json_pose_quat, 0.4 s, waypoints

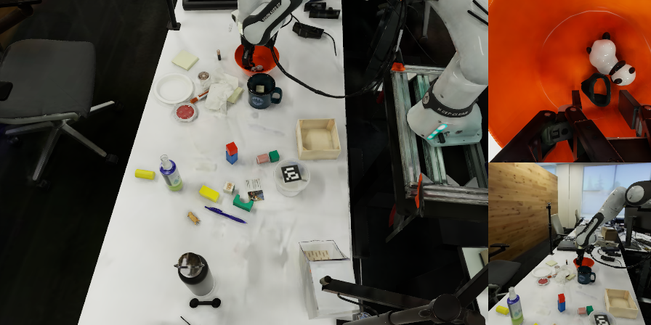R 605 -312 24, 0 0 -100, 13 99 0, 43. Camera 520 697 1056, 5 -47 -88, -99 -11 1
{"arm": {"position": [0.605, -0.312, 0.024], "rotation": [0.000, -0.067, -0.998, 0.001], "gripper": 0.043}}

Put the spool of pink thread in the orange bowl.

{"arm": {"position": [0.602, -0.295, 0.101], "rotation": [0.012, -0.044, -0.999, -0.001]}}
